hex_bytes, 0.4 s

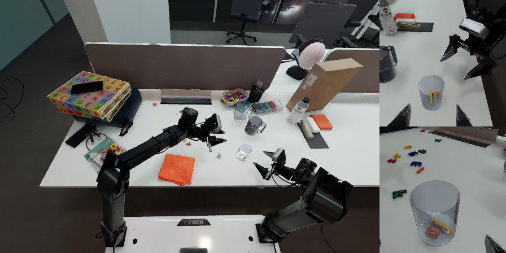R 363 727 385, -69 24 69, 71 1 70, 86. L 160 591 415, 96 29 4, 5 -1 -100, 36. Camera 817, 2 79 62, 100 -3 0

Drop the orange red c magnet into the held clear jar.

8098047FE80080080001680080080080080080097B
